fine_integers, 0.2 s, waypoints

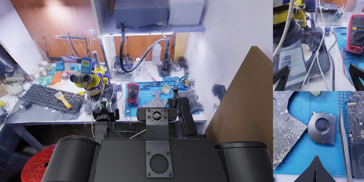R 508 -174 46, 50 4 -86, 7 -100 0, 0. L 448 232 107, 95 2 -32, 2 -100 0, 99. Camera -126 40 865, 69 2 -73, 1 -100 -2
50844,-17432,4627,-30086,-1055,-8159,0,44831,23246,10690,-25439,-325,-18237,9920

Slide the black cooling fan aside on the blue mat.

56156,-17374,4849,-30098,-959,-8280,0,44836,23246,10705,-25431,-325,-18249,9919
